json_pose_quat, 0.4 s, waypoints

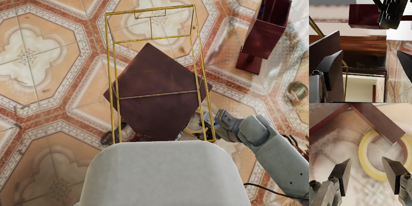R 419 -158 67, 30 47 -83, 84 -53 0, 46. L 419 -115 227, 75 -65 9, 7 -6 -100, 75. Camera 11 9 1354, 37 -1 -93, -2 -100 0
{"right": {"position": [0.419, -0.158, 0.067], "rotation": [0.139, -0.838, -0.462, -0.254], "gripper": 0.046}, "left": {"position": [0.419, -0.115, 0.227], "rotation": [0.305, -0.281, 0.612, -0.673], "gripper": 0.075}}

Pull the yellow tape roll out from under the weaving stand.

{"right": {"position": [0.419, -0.157, 0.067], "gripper": 0.045}, "left": {"position": [0.449, -0.115, 0.250], "rotation": [0.310, -0.274, 0.606, -0.679], "gripper": 0.076}}
